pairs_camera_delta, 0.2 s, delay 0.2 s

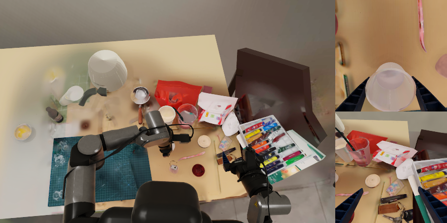R 291 172 1088, -19 -53 83, 97 -21 9, 101. L 0 171 1239, 17 37 91, 9 92 -39, 71. Camera 1246, 0 -39 -92

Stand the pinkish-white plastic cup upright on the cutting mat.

L: position x=-83 y=-21 z=-19 rotation rx=+0.1 ry=+0.2 rz=-0.2 grip=-10
